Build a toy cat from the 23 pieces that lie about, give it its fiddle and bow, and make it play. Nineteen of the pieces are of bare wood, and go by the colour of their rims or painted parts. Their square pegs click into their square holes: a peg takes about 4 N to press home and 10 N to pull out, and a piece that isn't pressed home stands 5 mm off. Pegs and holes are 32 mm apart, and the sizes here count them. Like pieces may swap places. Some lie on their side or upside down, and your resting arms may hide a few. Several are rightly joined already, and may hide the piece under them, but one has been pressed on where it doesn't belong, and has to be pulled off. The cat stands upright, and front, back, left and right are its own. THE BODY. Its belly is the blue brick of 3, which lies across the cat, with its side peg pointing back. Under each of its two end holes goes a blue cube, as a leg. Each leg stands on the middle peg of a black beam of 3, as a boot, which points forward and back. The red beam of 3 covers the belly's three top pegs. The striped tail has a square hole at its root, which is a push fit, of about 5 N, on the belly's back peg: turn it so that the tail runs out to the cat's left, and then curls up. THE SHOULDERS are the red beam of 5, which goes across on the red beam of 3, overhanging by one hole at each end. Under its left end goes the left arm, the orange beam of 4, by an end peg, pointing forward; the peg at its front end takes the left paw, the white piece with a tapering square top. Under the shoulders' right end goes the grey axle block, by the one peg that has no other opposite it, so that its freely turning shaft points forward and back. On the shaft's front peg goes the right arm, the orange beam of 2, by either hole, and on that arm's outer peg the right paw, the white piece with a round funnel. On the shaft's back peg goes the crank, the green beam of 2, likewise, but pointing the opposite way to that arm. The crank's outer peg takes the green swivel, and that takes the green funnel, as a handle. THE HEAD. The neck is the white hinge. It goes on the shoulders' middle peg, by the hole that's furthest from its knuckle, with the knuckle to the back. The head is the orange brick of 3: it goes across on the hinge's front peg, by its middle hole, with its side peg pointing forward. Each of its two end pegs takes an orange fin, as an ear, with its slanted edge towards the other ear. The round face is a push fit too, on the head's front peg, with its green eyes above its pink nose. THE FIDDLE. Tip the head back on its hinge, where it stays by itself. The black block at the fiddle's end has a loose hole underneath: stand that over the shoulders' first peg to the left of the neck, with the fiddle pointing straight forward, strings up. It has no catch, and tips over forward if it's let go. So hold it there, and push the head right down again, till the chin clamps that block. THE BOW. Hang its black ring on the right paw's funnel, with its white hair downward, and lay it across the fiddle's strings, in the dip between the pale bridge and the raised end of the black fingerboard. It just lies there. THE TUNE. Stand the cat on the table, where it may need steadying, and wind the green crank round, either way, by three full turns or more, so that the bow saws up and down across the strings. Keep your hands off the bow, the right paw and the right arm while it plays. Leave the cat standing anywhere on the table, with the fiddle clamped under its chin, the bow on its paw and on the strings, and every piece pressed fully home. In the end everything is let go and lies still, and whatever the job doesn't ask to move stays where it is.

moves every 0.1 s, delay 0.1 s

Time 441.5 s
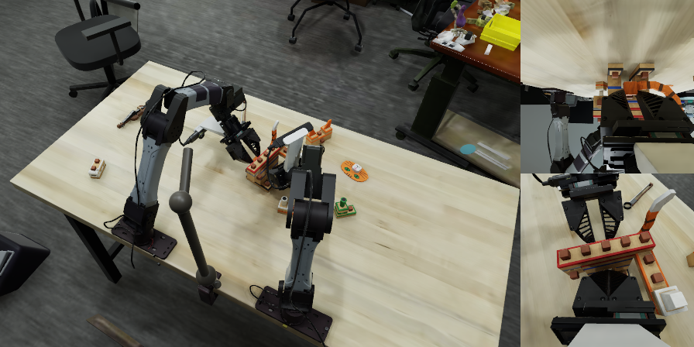C551 R508752456451553570581496559000 L494754471555572457562500579025

L508489500499499495490
L508489500499499495490
L508490501500499495490
L508490501500499496490
L507490501500499496490
L507490500499499496490
L507490500499499496490
L507490500499499496490
L507490500499499496490
L507490500499499496490
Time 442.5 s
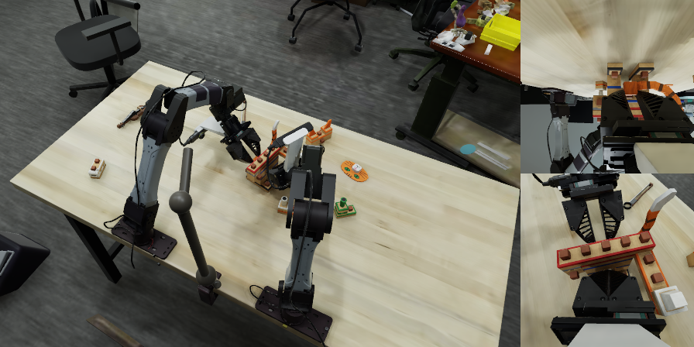C551 R508752456451553570581496559000 L494754471555571457562500579025

L507490500500500496490
L505492501500500497490
L504494501
L502496500
